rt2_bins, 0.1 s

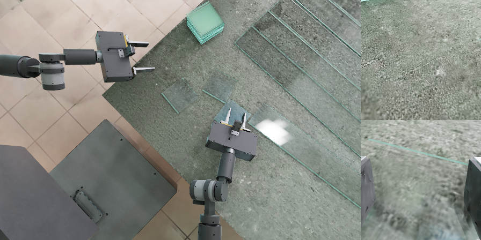R 666 -201 20, 79 38 -47, 43 -90 0, 46. L 582 161 88, 74 -46 -48, -52 -85 0, 85. Base. Head 0 48. Camera 412 -165 885, 11 11 -99, 70 -72 0

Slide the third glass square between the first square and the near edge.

0 118 127 128 128 128 128 120 128 128 128 128 128 128 5 128 128 128 128 128
